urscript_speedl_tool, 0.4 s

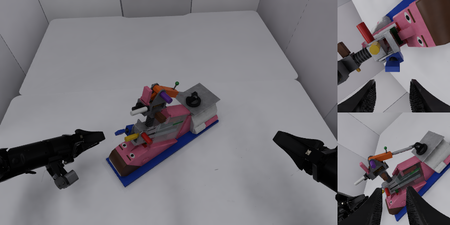R 216 367 236, -54 28 79, 65 74 19, 26. L -189 519 336, 72 40 56, -58 79 19, 35. Camera 688, 0 77 64, 100 0 0

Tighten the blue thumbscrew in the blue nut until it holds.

halt
